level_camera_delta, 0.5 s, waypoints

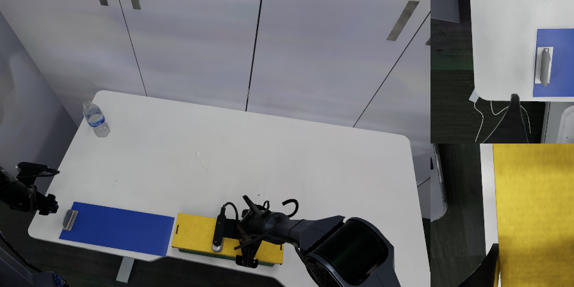R 88 863 215, 1 100 9, 16 -9 98, 91. L -479 832 298, 1 100 8, 99 0 -15, 59. Camera 958, 0 85 52, 100 0 0

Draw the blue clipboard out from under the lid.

R500506499499500499488 L500500500500500500501
